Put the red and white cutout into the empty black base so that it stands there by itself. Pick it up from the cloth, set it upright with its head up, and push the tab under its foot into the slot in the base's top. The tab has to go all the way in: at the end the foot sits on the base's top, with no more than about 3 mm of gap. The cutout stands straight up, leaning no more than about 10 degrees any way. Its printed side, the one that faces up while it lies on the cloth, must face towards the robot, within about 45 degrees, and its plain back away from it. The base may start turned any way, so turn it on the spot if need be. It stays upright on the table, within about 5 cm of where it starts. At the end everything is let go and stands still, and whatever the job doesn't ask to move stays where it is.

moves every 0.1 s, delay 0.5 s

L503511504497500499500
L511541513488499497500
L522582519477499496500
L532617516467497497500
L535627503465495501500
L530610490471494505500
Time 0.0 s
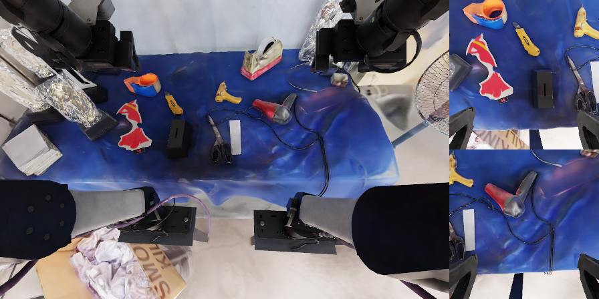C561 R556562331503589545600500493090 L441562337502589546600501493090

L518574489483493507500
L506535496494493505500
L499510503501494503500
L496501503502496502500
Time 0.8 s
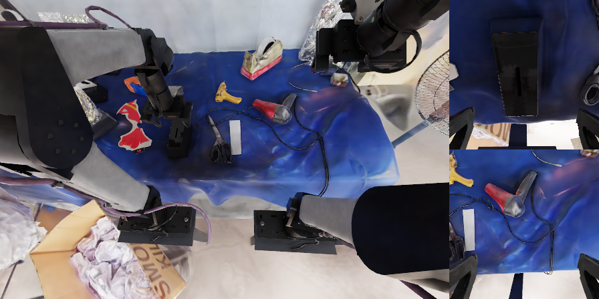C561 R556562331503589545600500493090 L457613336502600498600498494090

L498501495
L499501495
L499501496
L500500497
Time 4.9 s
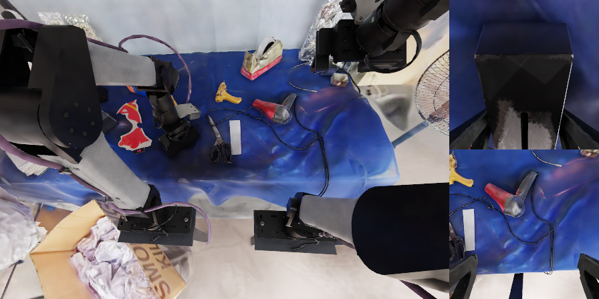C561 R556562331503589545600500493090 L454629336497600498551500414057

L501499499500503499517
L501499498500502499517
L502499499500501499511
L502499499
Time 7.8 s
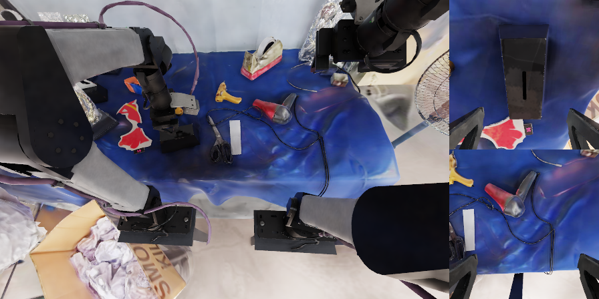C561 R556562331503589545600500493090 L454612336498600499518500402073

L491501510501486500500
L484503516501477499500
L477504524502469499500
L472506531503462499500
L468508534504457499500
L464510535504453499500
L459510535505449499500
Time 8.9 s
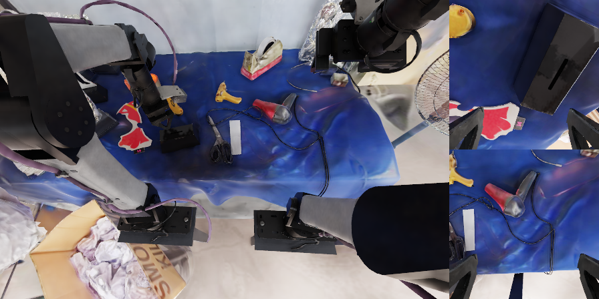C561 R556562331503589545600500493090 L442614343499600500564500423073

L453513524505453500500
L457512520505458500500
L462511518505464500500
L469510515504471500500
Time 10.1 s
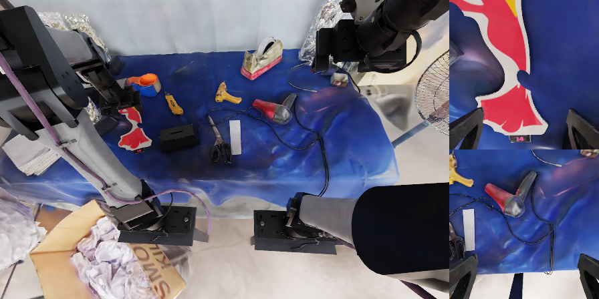C561 R556562331503589545600500493090 L413621355499600506596499527073

L493502505
L496500503
L498499501
hold
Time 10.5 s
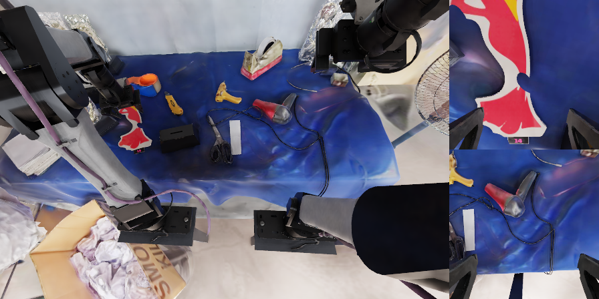C561 R556562331503589545600500493090 L413622357499600506596499528073

hold
hold
hold
hold
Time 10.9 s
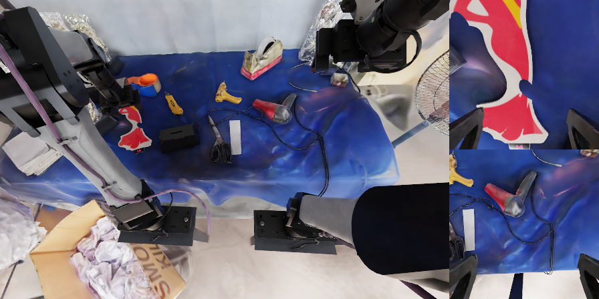C561 R556562331503589545600500493090 L412622358499600507596499529073

hold
L499514501499500499495
L496525502498499499495
L496530502497499499500
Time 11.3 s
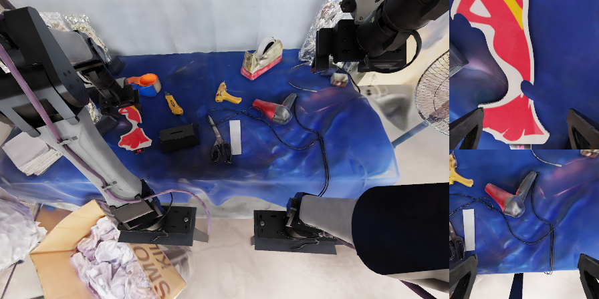C561 R556562331503589545600500493090 L411622358498600507596500529073

L496531500497499499500
L497526499
L497522499
L498520498499499499500
L498517497
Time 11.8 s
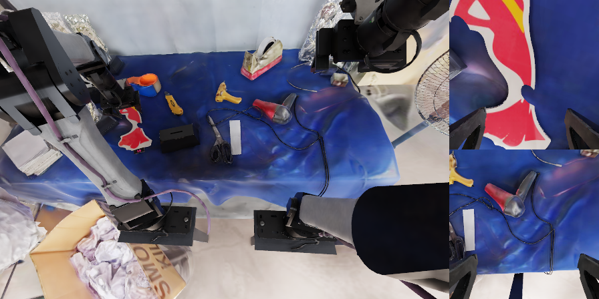C561 R556562331503589545600500493090 L411627359498600506596500529069

L500515496
L501515495
L502515495
L502516495
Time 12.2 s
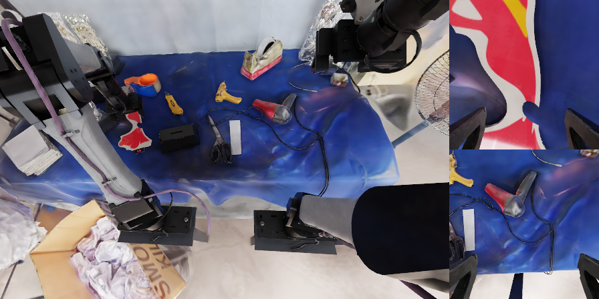C561 R556562331503589545600500493090 L410633360498600505596500529069

L502515495
L502512494
L502509494
L502507494
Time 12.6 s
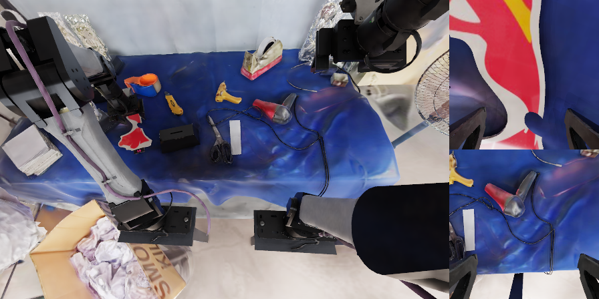C561 R556562331503589545600500493090 L409636360498600506595500530069

L502507494
L502507494
L502507494
L502507494
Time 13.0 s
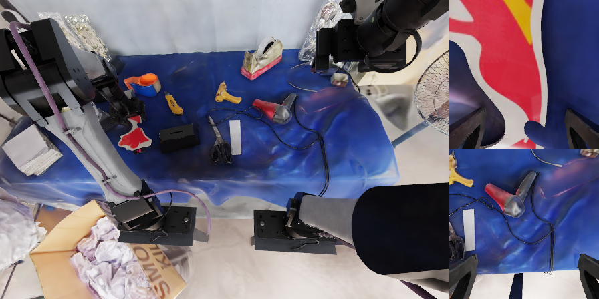C561 R556562331503589545600500493090 L409638360498600506595500530069

L502507495
L502507494
L502507494
L502507494
L502507495
L502507494
L502507494497500499495
L502507494498500499495
L502507494498500499490
L502507494497500499490
L502506494497500499490
L503507494497500499490
L503507494497500499490
L503507494497500499490
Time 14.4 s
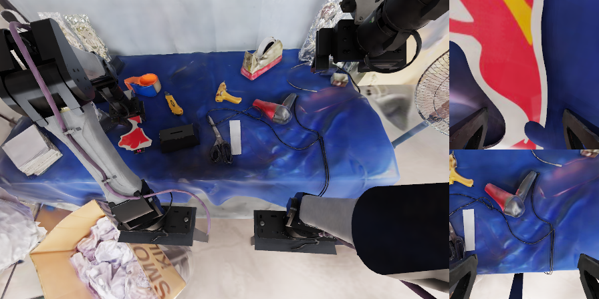C561 R556562331503589545600500493090 L409638361498600506595500530062

L503507494497500498490
L503507493496500498490
L503506494496500498495
L503507494496500498495
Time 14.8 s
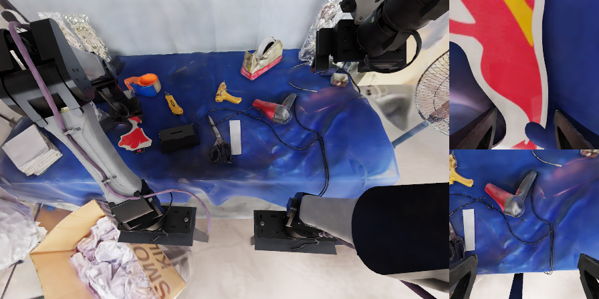C561 R556562331503589545600500493090 L409638361498600507595500530047

R492503505499495502478 L503491493498500499495
R484505510499491504478 L503476492500500500505
R477508515498487506489 L504462491502500500500
R471508517499483508481 L504448490504500501500
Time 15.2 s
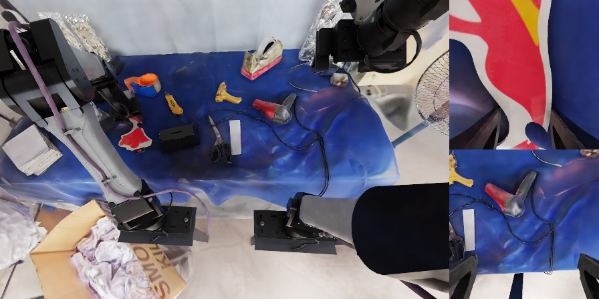C561 R556562331503589545600500493090 L409638361498600507595500530043

R469506518500482508481 L502435495507501502500
R469504518501482509489 L500428501511501504500
R468502518501481509488 L500427502513501504500
R468502518502481509489 L501428503514501505500
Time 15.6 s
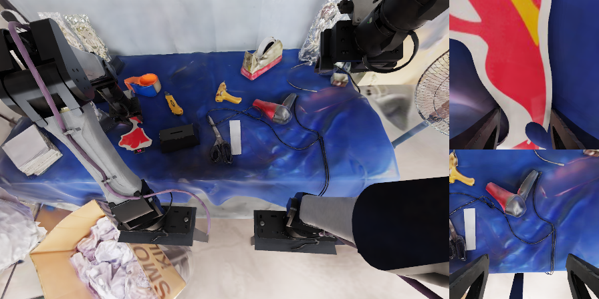C561 R554564333499590543600502496069 L409638359498600505595500530043

R467502518502481509494 L501428503515501505500
R465502516502481510500 L502427503517501505500
R465502515502481510500 L503426504518501505500
R464501514502482511500 L504426504519502505500
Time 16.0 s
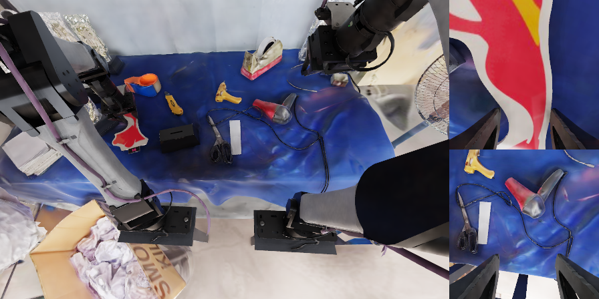C561 R547567337486591538599510511044 L410625356497600508595500531043

R463502513502481511500 L510427504521502505500
R462501513502481512500 L516428504523502505500
R463501511502482511500 L519432503524502505500
R462501510501481512500 L528440502524501504500
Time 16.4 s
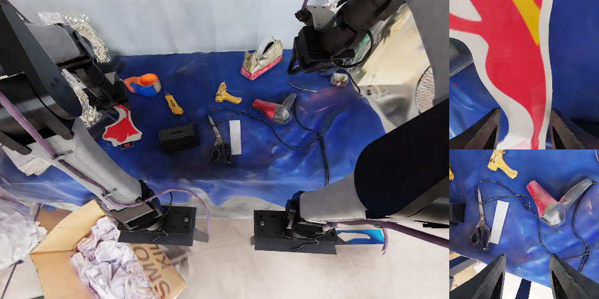C561 R539570342473590534595518527039 L410610354494598517595501532043

R459501509501481513500 L535446504525502504500
R463501508501482513500 L533452506524501503500
R461502505501482513500 L533451508527501503500
R460501505501482514500 L533449509529500503500
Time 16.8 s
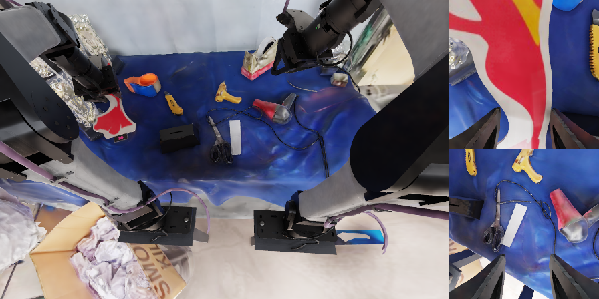C561 R530573346461588528587526541039 L412595353490594532595500532043

R462500504502483514500 L530451509527499503500
R459501504501482515500 L533452509530499504500
R456501502501481517500 L534455508532498504500
R462500501501484515500 L527461507528498504500
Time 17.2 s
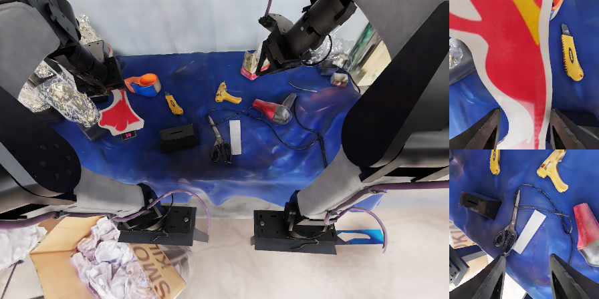C561 R521575348449584519577535554039 L423587351489588545596497529043

R461500500500484516500 L526464508530497503500
R459499499500483517500 L527468510533495503500
R463499499500485515500 L524472508530496502500
R459501496499484517500 L513465510525496501500
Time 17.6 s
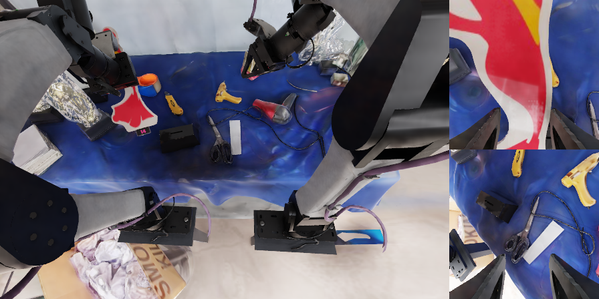C561 R510578350438578510564542565039 L435583350490579560596493526043

R456501494499483519500 L498455514523494500500
R464498495500486517500 L496455513520495500500
R461499494499486518500 L498461509517497499500
R459499493499485520500 L499464507515498499500
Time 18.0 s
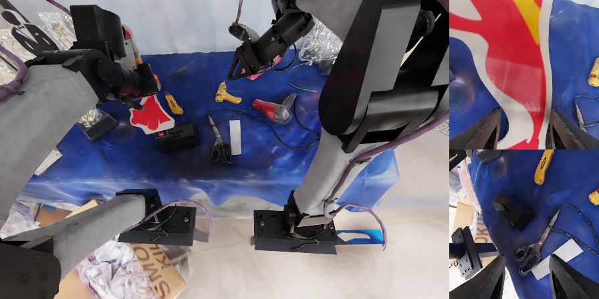C561 R500580351429570500549549572039 L447587348490570571597492521043

R466497494499488518500 L500465506514499499500
R464499492498488518500 L500470505512499500500
R467498492497489518500 L501478504508500500500
R466498491497489518500 L502486504504500500500
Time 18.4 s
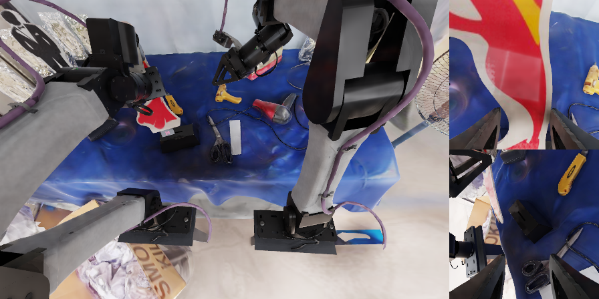C561 R491583350422562490533554577039 L446585350486564576596491525043

R474497493497491515500 L501491503
R479496493497493514500 L501494502
R481493494498494513500
R481494493497494512500 L500502500
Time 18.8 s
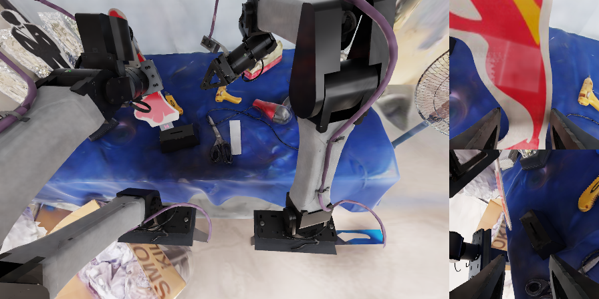C561 R481585349416551480516557580039 L446578351485556581596488526043

R481496493497494511500 L500502500
R484497494496495510500 L500502500
R486497494496496510500 L500502500
R486496494496496509500 L500503499
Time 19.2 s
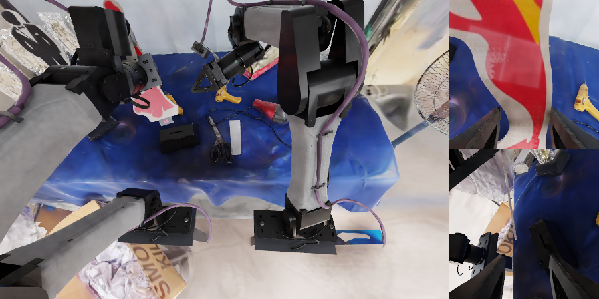C561 R475587348413543474505559581039 L446575352485554583596487525043

R486496494496496509500 L500502499
R488497495496496508500 L500502499
R491496496496497507500 L500502499
R494496496495498506500 L500502499
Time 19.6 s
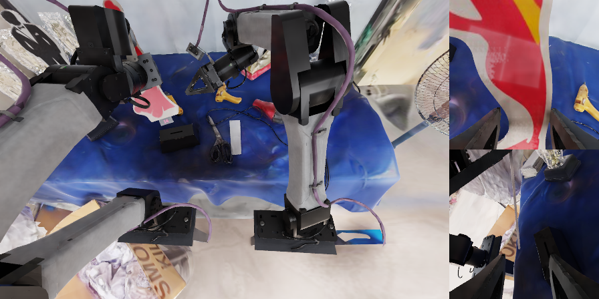C561 R471587347412538470497559581039 L446575352485554583596487525043

R495495495495499505500 L501502499
R495495494495499504500
R496496495495499504500
R496497495495499503500
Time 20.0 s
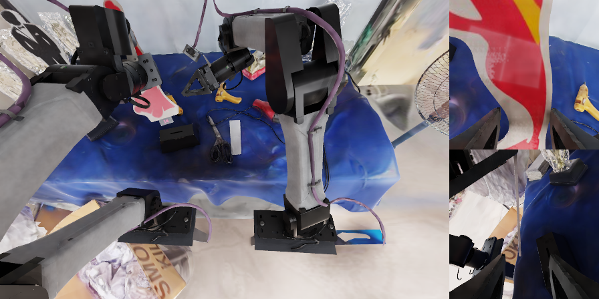C561 R469588347412534467493558581039 L446576352485554583596487525043

R498498497496500502500
R499499498
hold
hold
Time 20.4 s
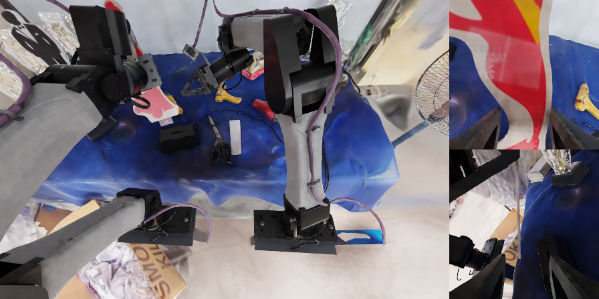C561 R468587347411532467491559581039 L446576352485555582596488526043

hold
hold
R488504494500501500492
R476507489500502501492
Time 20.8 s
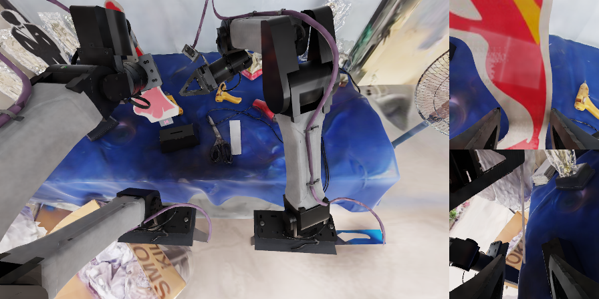C561 R467586346411529465489561579039 L446576352485555582596488525043

R467506486501502501490
R462496492505503503494
R465489501508504504490
R470489506509504504493
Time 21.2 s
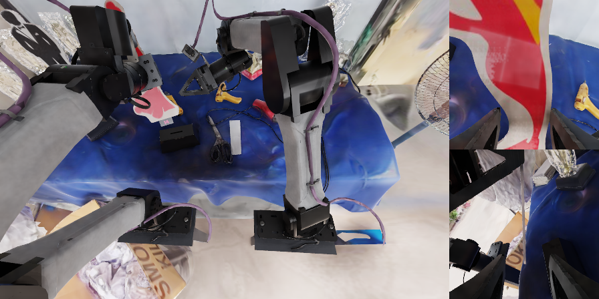C561 R467588346411528465490562577035 L446576352485555582596488525043

R481489511508504503490
R490490512508504502494
R497490512508504501500
R499492510507504500500
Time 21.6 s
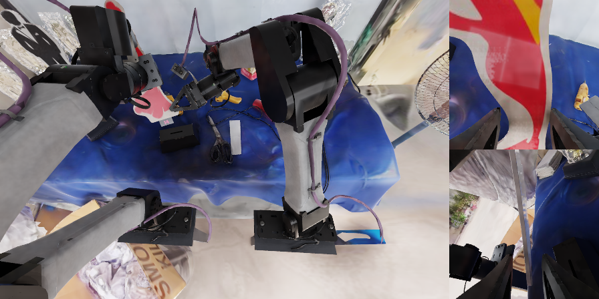C561 R456594337411527462490568573022 L446576352485555582596488525043

R500492508507503500500
R500493507507503500500
R501493506507502500487
R501494505505502500487
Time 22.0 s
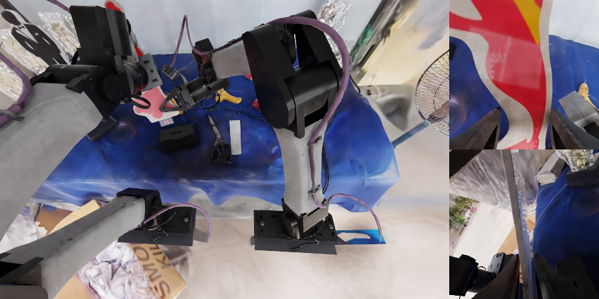C561 R452593338410525464489567573013 L446576352485555582596488525043

R501497504503501500500
R501500503 L499501499500501500505
R501500503
R501500503
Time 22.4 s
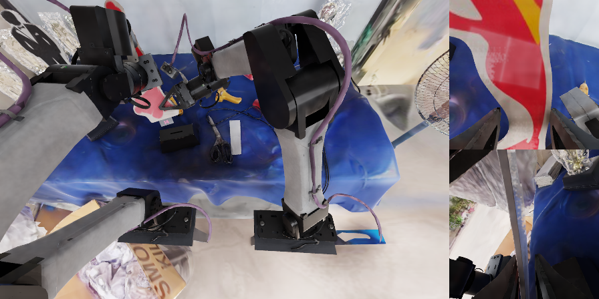C561 R451592339410527466490564577004 L447576352485554583596487525041

R501500503 L501501499500501500525
R501500502 L500501499500501500525
L500501499500501500515
hold
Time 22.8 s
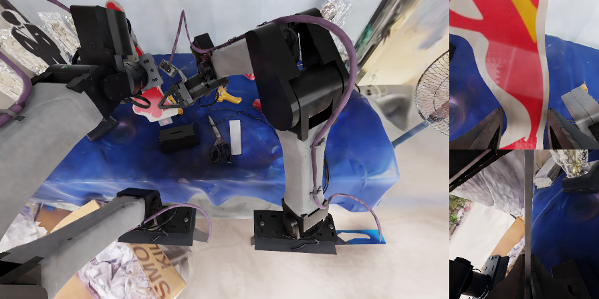C561 R451591339410528467491563577003 L447576352485554583596487526039

R498498498 L500503500
R498498498 L500503500
R498499499 L501496486499501500506
R498499499 L503489473498501501507
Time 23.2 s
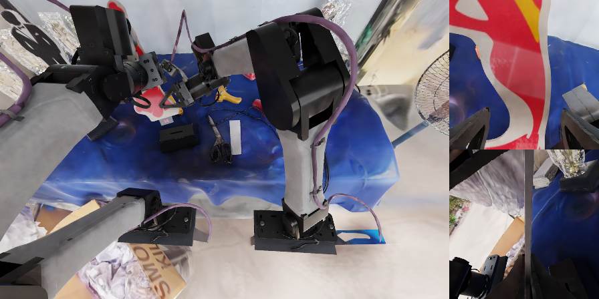C561 R452592340410528468492563578003 L447575352486554583596487525062

R499499499 L503489473
R499498499 L497507476492505502500
L490526481486508504500
L491527487487508504500
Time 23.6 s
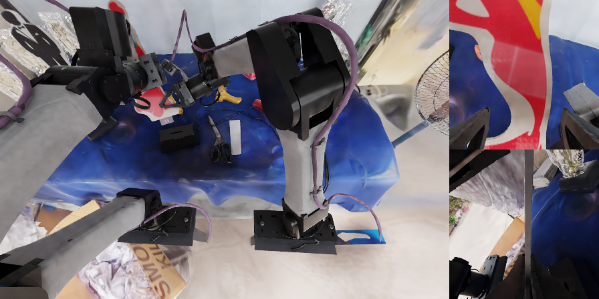C561 R452592340410528468492563578003 L447576352486554583596487524065

L495533484486513503500
L498537482486517502500
L498531484488514501500
L502533481489517499500
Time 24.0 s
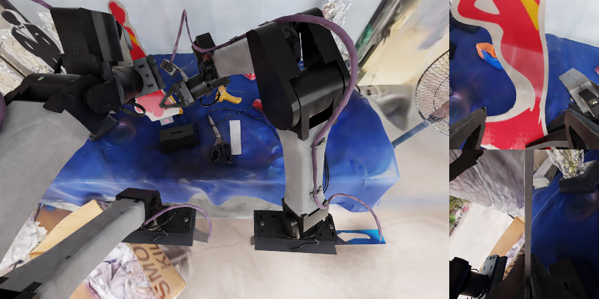C561 R452592340410528468492563578003 L445575344488556582597489522069

L505533479490521497500
L504529481491518497500
R501505500507500500498 L509529477494521494500
R503510501515499500498 L514528475497524492500
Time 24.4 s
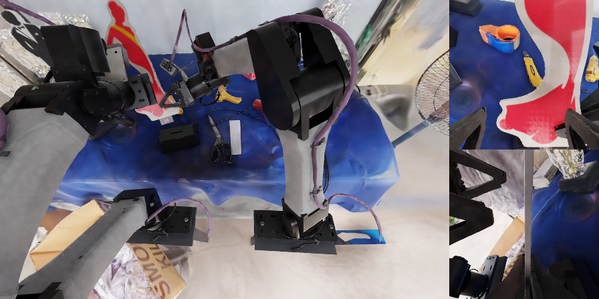C561 R452591340410528468492562578003 L439585339492566574599494516069

R503510501514499499498 L513522479498520492500
R505515501517500498498 L518516479503521490500
R506519500520500496498 L522510481509522488500
R506518500516501496498 L518508483507517490500
